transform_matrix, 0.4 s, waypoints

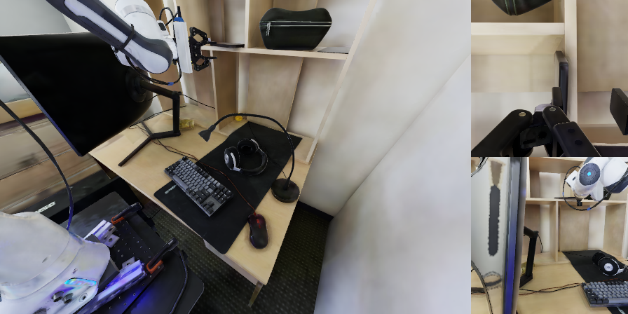R 727 99 485, 95 -30 -5, -5 2 -100, 45. Camera 160 -417 554, 62 44 -65, 58 -81 0
matrix: -0.302 -0.049 0.952 0.727 -0.953 0.019 -0.301 0.099 -0.003 -0.999 -0.053 0.485; gripper: 0.045

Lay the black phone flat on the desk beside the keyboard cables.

matrix: -0.281 -0.004 0.960 0.814 -0.960 -0.002 -0.281 0.081 0.003 -1.000 -0.003 0.496
